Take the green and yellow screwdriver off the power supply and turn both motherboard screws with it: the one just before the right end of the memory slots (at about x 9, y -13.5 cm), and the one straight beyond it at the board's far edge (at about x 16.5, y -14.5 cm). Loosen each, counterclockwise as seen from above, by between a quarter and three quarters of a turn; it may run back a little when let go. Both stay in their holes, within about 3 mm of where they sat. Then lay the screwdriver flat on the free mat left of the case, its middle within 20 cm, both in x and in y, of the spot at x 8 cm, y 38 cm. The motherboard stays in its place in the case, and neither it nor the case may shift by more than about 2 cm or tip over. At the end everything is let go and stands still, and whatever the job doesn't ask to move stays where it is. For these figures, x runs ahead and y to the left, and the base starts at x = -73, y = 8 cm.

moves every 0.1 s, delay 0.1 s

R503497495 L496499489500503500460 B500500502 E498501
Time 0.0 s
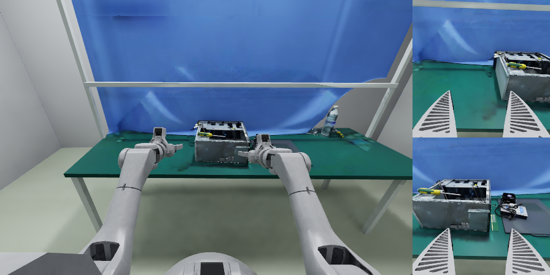C526 R561622438496547588600503503119e556596282 L454614440500542591600499501119e442595280 E500527

R507494490 L492499479500506500460
R510494485 L487502469499507501460
R511495483 L486503465499508501484
R511494482 L486503463499509501492
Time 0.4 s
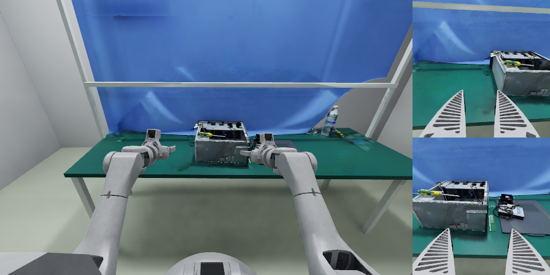C526 R565618434496546589600503503119e558597280 L451612430508542590600499491058e435597273 E500527

R511494482 L485504463499509501500
R511494482 L486504462499510501500
R510494482 L487504463499510501500
R510494482 L487503463499509501500
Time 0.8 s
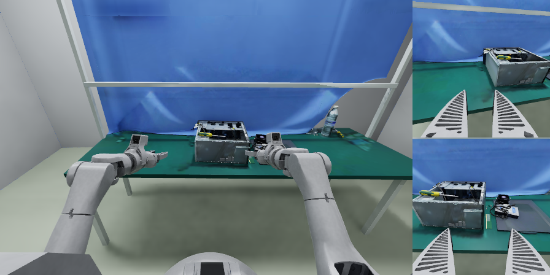C526 R569615428496546589600503503119e560599276 L446613418519542589598500480058e425597262 E500527

R510494482 L487501463499509501500
R511494482 L488501464499509501500
R511494482 L488501464500510501500
R510494482 L489502463500510501500
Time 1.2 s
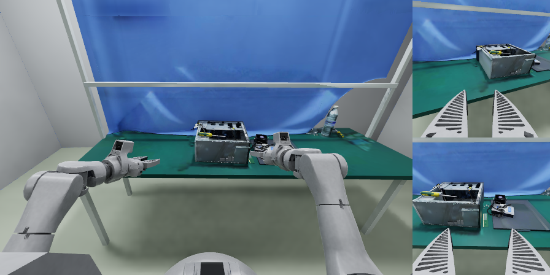C526 R574611421496546589600503503119e563600273 L440612402531543585594500466058e414593248 E500527

R510494482 L489503463499510501500
R510493482 L490502463499510501500
R510493482 L488502463499509501500
R510493483 L488503463499509500500
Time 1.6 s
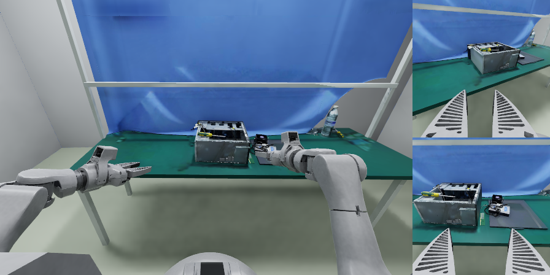C526 R579608415496546589600503503119e566601270 L436612388541544580589501454058e407587237 E500527

R510494483 L489504463499510500500
R510493482 L488504463499510501500
R510493482 L488503464499509501500
R510493483 L488502464499509500500
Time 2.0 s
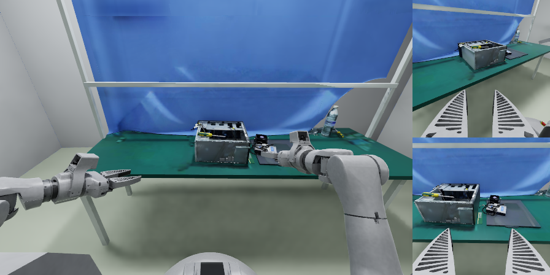C526 R583604409496546589600503503119e569602268 L431612374551545574582501443058e403581228 E500527

R510494483 L488502463499510500500
R509494482 L488502464499510500500
R509493482 L488502464499509500500e485473482
R510493482 L488501464500509501500e483469483
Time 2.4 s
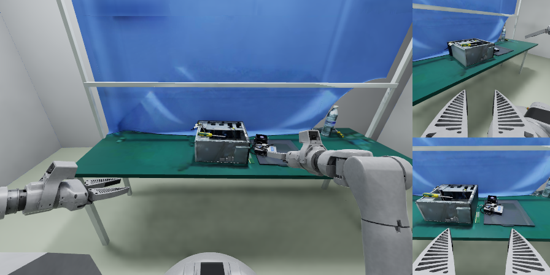C526 R587600403495545589600504503119e575602265 L427611360560544566574500433058e399575221 E500527

R513494482e543496487 L486504462499510502500
R514495482e542495488 L488504464499509501500
R515495483e532495489 L489501470499508500500
R513496487 L491500475499507500500e488474494
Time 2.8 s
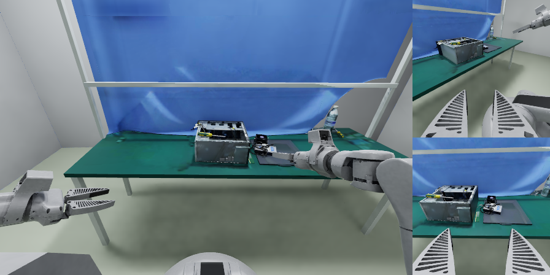C526 R591598397496546589600504503119e585602261 L422612346567546558565500424058e395566217 E500527

R507496490 L492499480500505500500e486470495
R505497492 L493503482499504501500
R505499493 L495503486499503501500
R504500494 L496500489500503500500
